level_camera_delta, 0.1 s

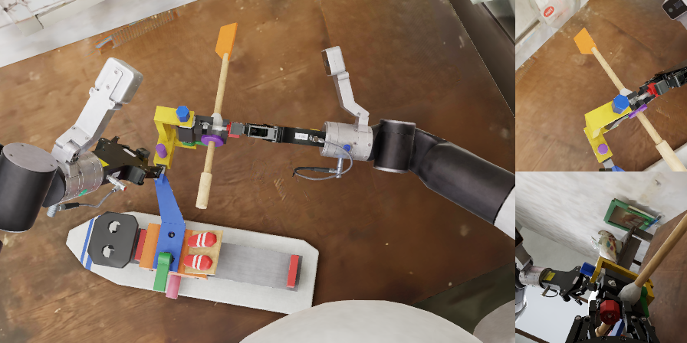R -28 811 309, -99 -12 8, -8 91 41, 32. L -177 788 256, 34 84 43, 82 -4 -57, 0. Camera 979, 0 96 28, 100 0 0

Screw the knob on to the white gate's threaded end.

R500501499500501500501 L500500500
